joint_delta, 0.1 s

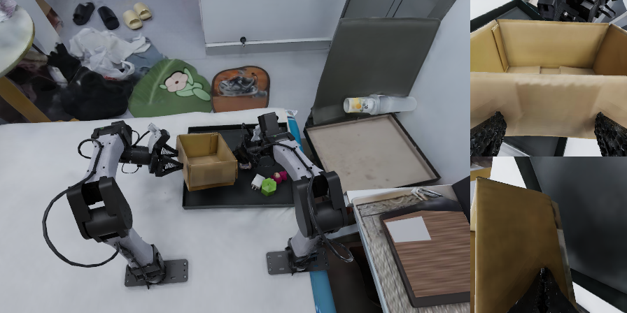R joints 10 94 63 -30 -48 53, 341 -37 132, 18 79 -59, -42 -48 -77, 2. L joints 9 102 80 -78 61 71, 315 133 183, 5 -88 -48, -84 -29 45, 78. Camera -111 -38 959, 48 -2 -88, -8 -100 -2

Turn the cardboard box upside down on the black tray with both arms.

R497498495560372563501 L493462470535563378499
